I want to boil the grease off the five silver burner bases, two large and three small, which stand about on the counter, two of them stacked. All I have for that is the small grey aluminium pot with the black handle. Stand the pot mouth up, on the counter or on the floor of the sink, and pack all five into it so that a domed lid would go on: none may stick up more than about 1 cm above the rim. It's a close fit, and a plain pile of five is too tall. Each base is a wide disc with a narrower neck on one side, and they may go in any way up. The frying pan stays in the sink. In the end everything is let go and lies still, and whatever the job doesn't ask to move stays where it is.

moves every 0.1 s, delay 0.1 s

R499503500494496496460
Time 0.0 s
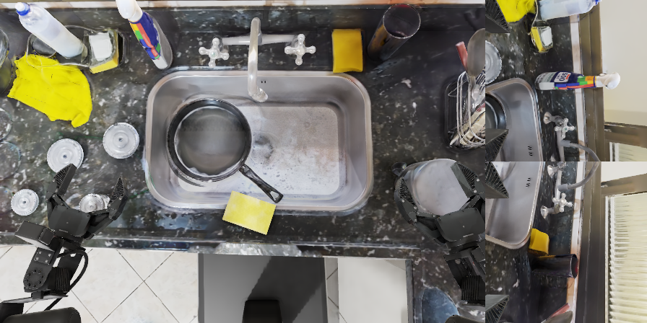C582 R584670271474527593596502527108e583688143 L418672272524528593597500475109e417684139

R498506500488492492460
R500501502487491489460
R501500503487491489462e563475540
R501500504487491489478e560468541
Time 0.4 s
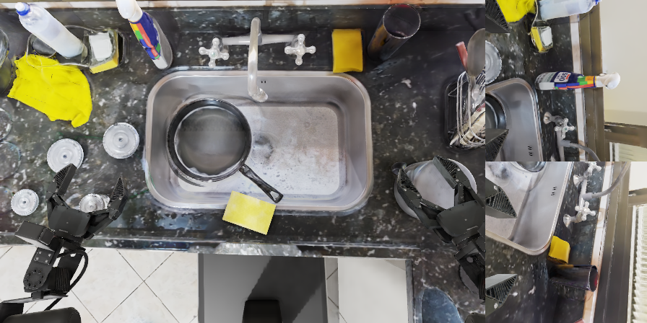C582 R582674271467548581592498539061e600682154 L418672272524528593597500475109e417684139

R504502503486492489488
R501502503486491489500
R500501503487491489500
R503504502486492489500
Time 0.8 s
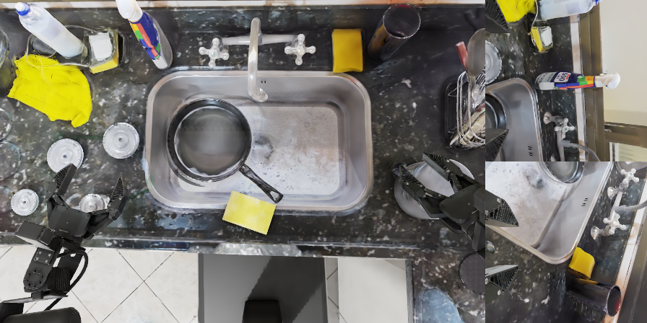C582 R582676271466568565585493552050e620665169 L418672272524528593597500475109e417684139

R502506502485491490500
R502506502485491489500
R501506501485491489500e518425524
R502506501485492489500e510420523
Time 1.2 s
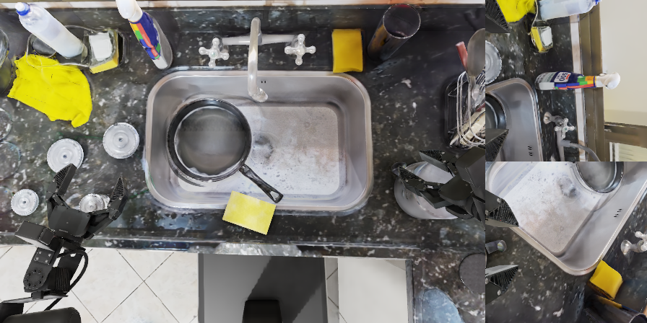C582 R582678272470584545577494564050e631638181 L418672272524528593597500475109e417684139

R502509499484492488500
R502510498485492488500
R503509499485492488500
R503510498485492488500
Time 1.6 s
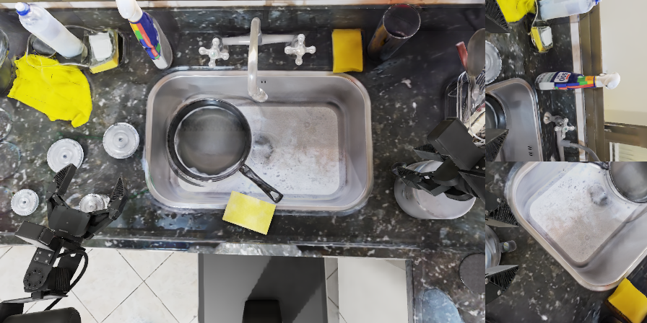C582 R582681271480595522568498574050e629610192 L418672272524528593597500475109e417684139

R503509499487493488500
R502507499491495492500
R502507500493496492500
R502508499493496491500
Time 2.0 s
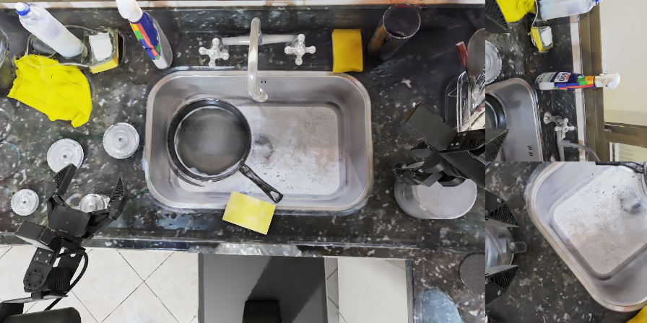C582 R583683271492599507561500579050e621593203 L418672272524528593597500475109e417684139

R501507499492495490500e471473524
R500504500496497494500e481481514
R502502500499499497500
hold
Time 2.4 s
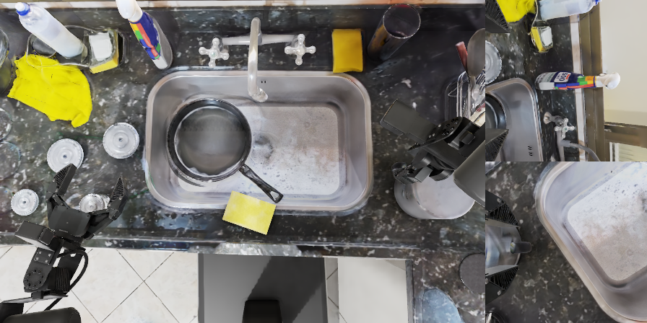C582 R583685271500600500558500582050e614587210 L418672272524528593597500475109e417684139

hold
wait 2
R502511500500501500500
R504522499500502500500
R504529497
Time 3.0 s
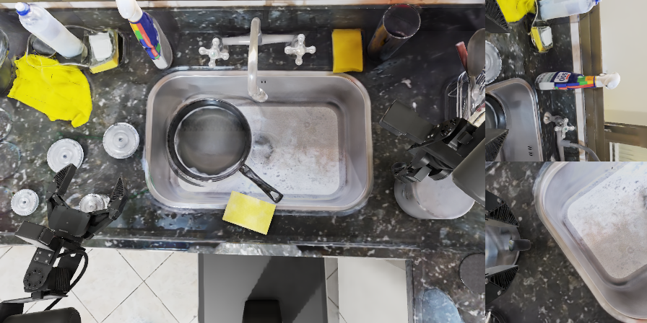C582 R583689272501600501558499581050e614589211 L418672272524528593597500475109e417684139

R504529497499502501500
R502527497
R501523498
R500519498
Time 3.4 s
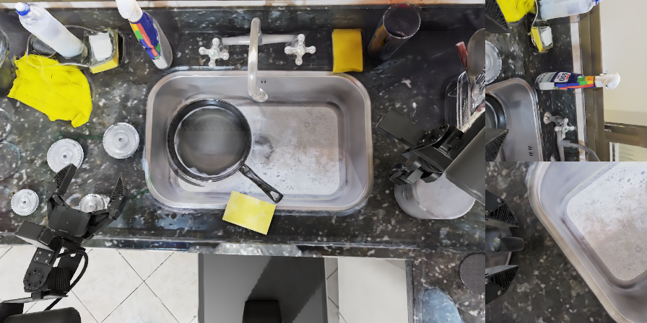C582 R584699271500600501559499580050e616593213 L418672272524528593597500475109e417684139

R501511498
R501509498
R500509500
R501510499
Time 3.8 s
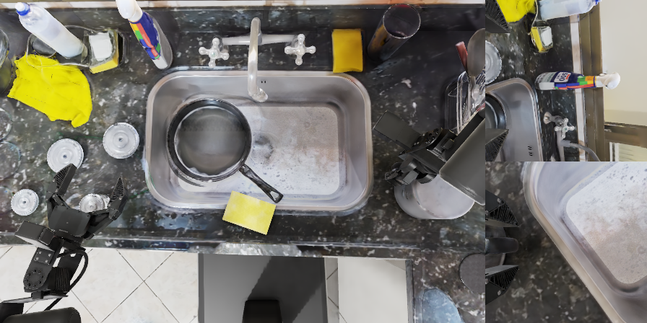C582 R584704271500600501560500580050e616595214 L418672272524528593597500475109e417684139

R501509499
R500508499
R500507500
R500507500
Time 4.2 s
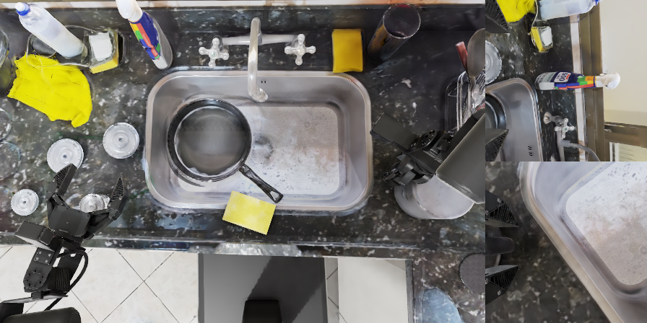C582 R584707271500600500560500580050e616596215 L418672272524528593597500475109e417684139

R501506500
R501503499
hold
hold
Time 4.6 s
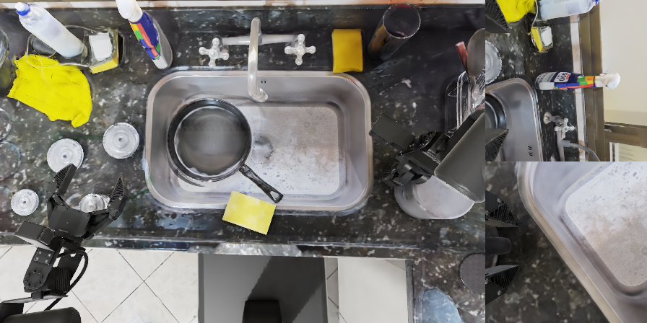C582 R584708271500600500560500580050e616597216 L418672272524528593597500475109e417684139

hold
R500501500500501500460
R500501500499501500460
R500501500499500500460
R500500501500500499478
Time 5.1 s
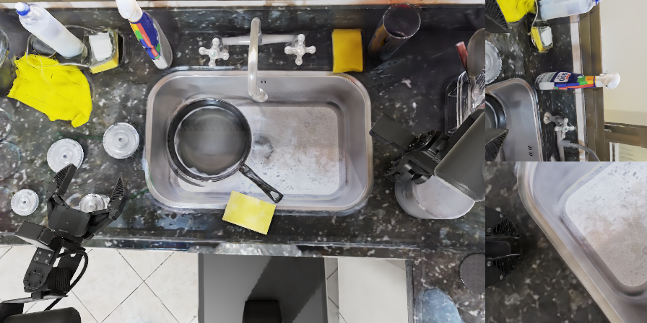C582 R584708271500600500560501580021e615597216 L418672272524528593597500475109e417684139

R500500501500500500479
R500500500500500500479
R500500500500500500479
hold
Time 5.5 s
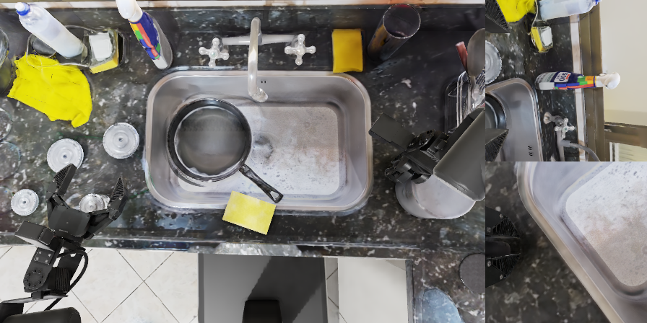C582 R584708271500600500560500580021e616597215 L418672272524528593597500475109e417684139

R500495500501500501490
R500490500
R498482501504500505490
R496477502506500508490
R493474502508500510490
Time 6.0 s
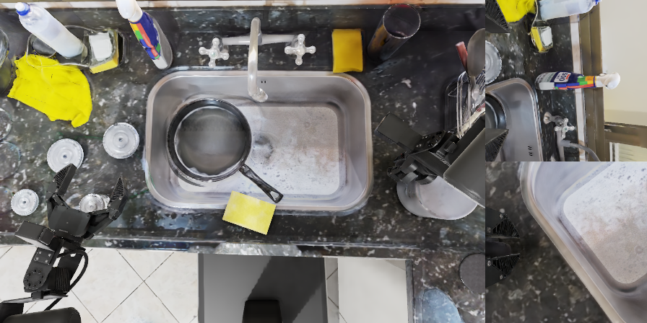C582 R584702271494600504560501580021e620598209 L418672272524528593597500475109e417684139

R491473503509500511490
R489474503509500512490
R489475504509500511490
R488476504509500511490
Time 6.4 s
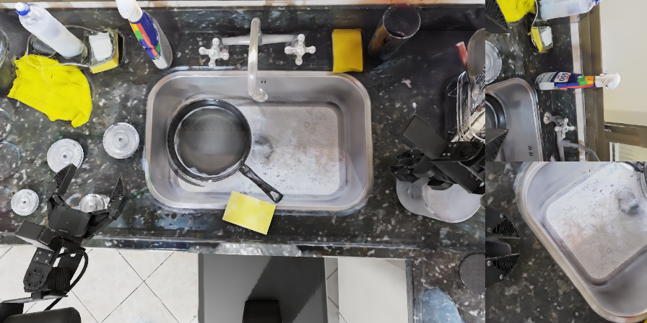C582 R580693272478596516560500580021e628606196 L418672272524528593597500475109e417684139

R487476504509500512490
R491485502506500507490
R495494502503500502490
R498498501
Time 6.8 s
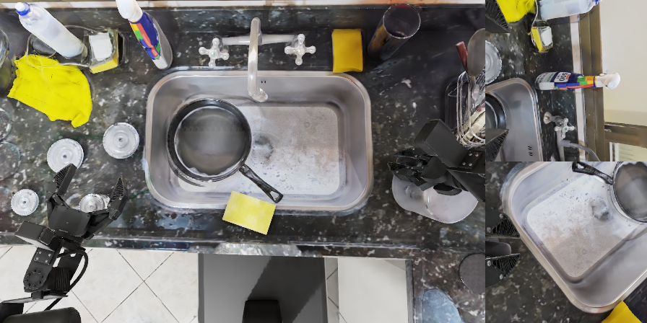C582 R577687273469592523561500579021e632616189 L418672272524528593597500475109e417684139

R499498500
hold
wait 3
R495494500502498503490 L513500498500506500460
R491489500504497506490 L525500495501512500460
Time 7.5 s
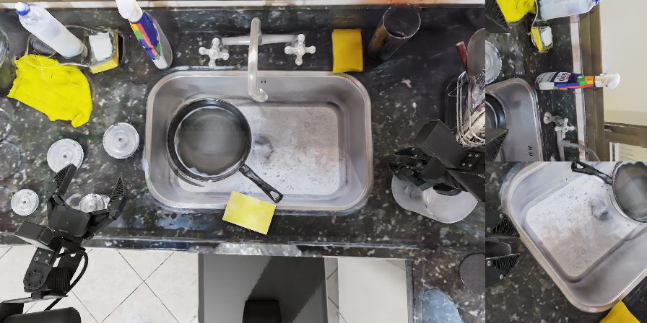C582 R577686273468592524559500580021e632619188 L420671272527528592596500472104e416683138

R487486500505497508490 L529501494500515500460
R486484500506496509490 L529503493499515499460e482485493
R485483500507496510490 L529500494500514499469e482485495
R483483500507496511490 L529503493500514500479
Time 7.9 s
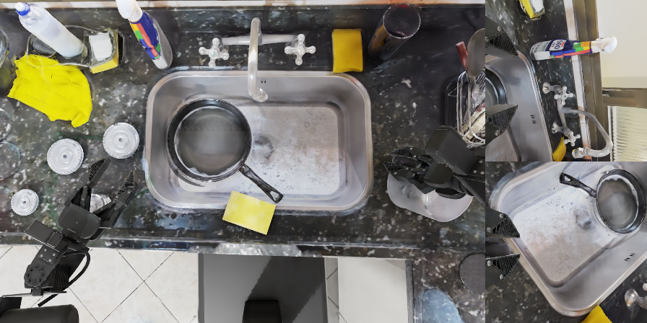C582 R571680273456585529555500584021e633631183 L432671269546527585588500453050e410680137

R482483499507495511490 L530502493500515499490
R482484499507495512490 L530502493500515499500
R481485499507494513490 L529501494501514500500
R481485499507494513490 L530501494501514500500
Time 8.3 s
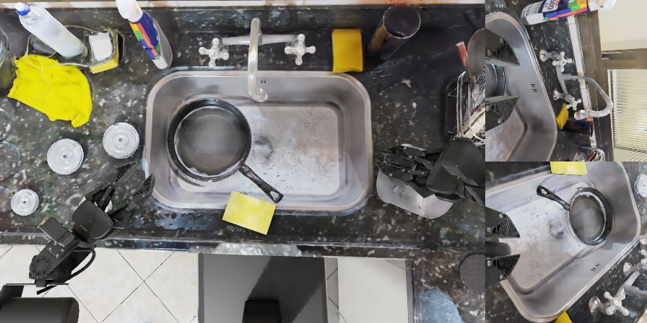C582 R564672273439572533548500588021e631643178 L445671266563526573576500435040e405677139

R481486498507494514490 L530501494500515499500
R481486498506494514490 L530500495500515499500
R481488498506495515490 L529500495501514499500
R480489499506494516490 L530501494501514499500e482494518
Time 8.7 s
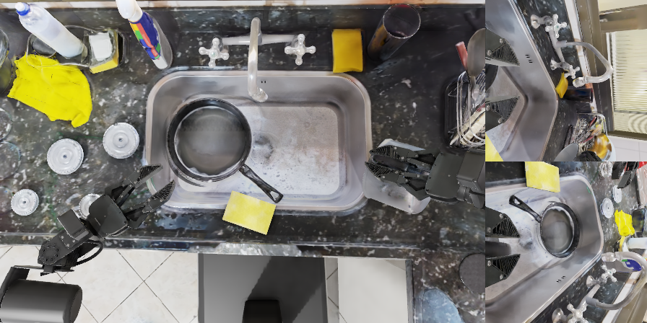C582 R555666272423555534539499592021e628653174 L457671264577524558560500420040e398675145

R480491498505494516490 L530503495500514499500e482494521
R481492499504494515490 L530503494500514499500
R480493499504494516490 L530502494501514499500
R480494499504494516490 L530502495501514499500
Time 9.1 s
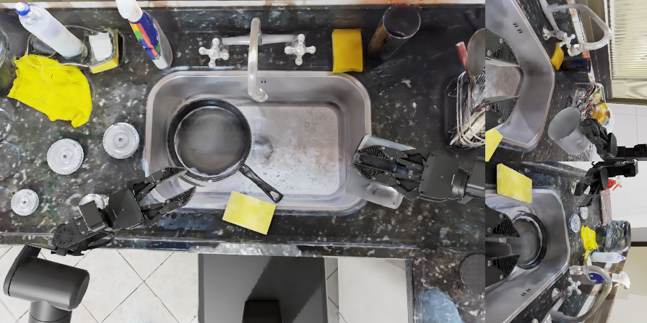C582 R547661271411534529531499595021e623663172 L469672261588523542543499410040e393674154

R480496498503494516490 L530503495500514499500
R481496498503494515490 L530503495500514499500
R481498498503494515490 L530503495501513499500
R482498499503494515490 L530504496501513499500
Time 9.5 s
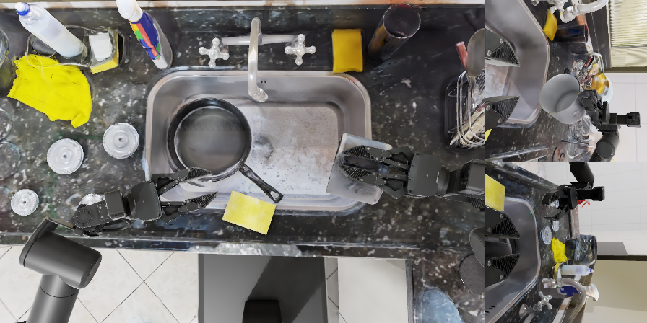C582 R539659270403512522522500597021e617671172 L482674259595521524525499403040e390674166

R483500499502495514490 L530504495500514499500
R484500500502495513490 L529504496501513499500
R486499499501495511490 L527503497501512499500
R489497500500497508490 L524502497500510498500
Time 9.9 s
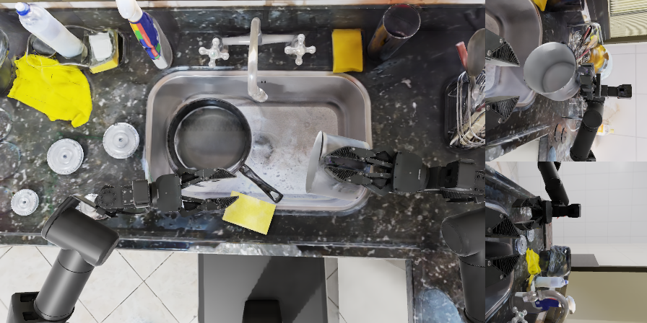C582 R533659270401494515515500599021e611679174 L493676257598520506506499400040e390677178

R491496500501498507490e486513505 L519501498501508499500
R495497500501498504490e489510503 L511501498501505500500
R497498500500499503490 L508500499500504499500
R497497500500499503490 L509501499500504499500
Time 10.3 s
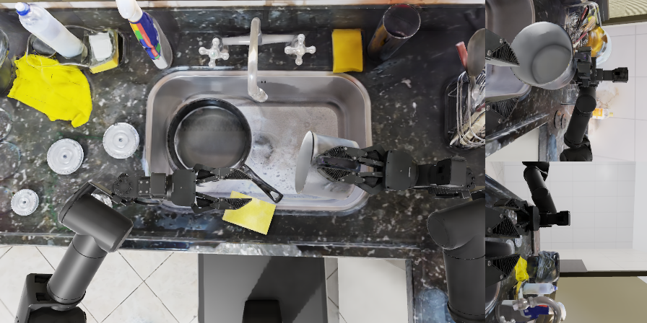C582 R530658270402488512513500599021e607683176 L499676256598519498498500400040e393679185

R497498500500499503490 L510501499500504500500
R497498500500499503490 L508500499500504500500
R497498500 L507501499500503500500
R497498500500499502490 L507501499500503499500
